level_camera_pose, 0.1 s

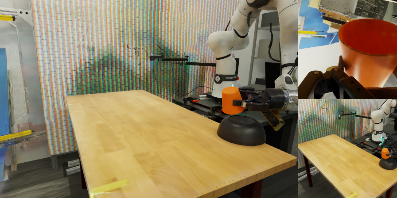R 306 170 695, -99 1 11, -10 25 -96, 68. Camera 319, 0 24 97, 100 0 0
R576542424401501511490525404068

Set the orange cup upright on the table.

R561537429403524507506550414028
